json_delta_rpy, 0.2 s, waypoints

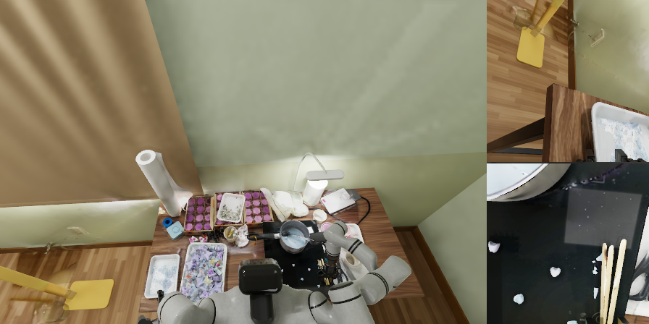R 147 -324 90, -33 -3 -94, 11 -99 0, 32. L 129 454 34, 52 44 -73, 81 1 58, 29. Camera -88 34 1276, 63 0 -78, -4 -100 -3

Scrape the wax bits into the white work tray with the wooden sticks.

{"right": {"position": {"x": 0.2, "y": 0.0, "z": -3.8}, "rotation": {"roll": 0.0, "pitch": 0.0, "yaw": -0.1}, "grip": 0.48}, "left": {"position": {"x": 2.4, "y": 1.8, "z": -3.9}, "rotation": {"roll": -0.1, "pitch": 0.0, "yaw": 0.1}, "grip": 0.43}}
